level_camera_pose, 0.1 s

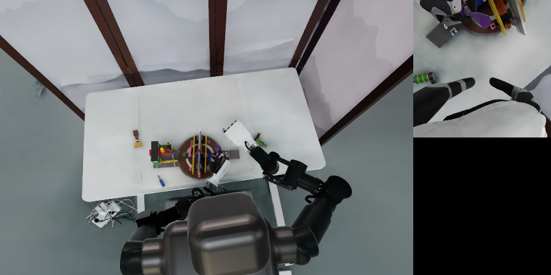R 82 1025 406, -18 93 33, -79 -34 51, 18, tips -29 133 182, -35 168 191, -34 130 137, -57 133 135, -75 133 133. L 33 1142 368, -32 25 91, 95 8 31, 9, tips 45 134 179, 52 161 187, 48 129 136, 70 130 131, 89 132 128. Camera 1244, -1 93 36, 100 2 0
R521756351482593533421466551018t500500500i500500500m500500500r500500500l500500500 L508785342468525591595508531009t500500500i500500500m500500500r500500500l500500500

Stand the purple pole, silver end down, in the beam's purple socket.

R521756351482593533421466551022t500501500i500499500 L508787342468525591595508531000
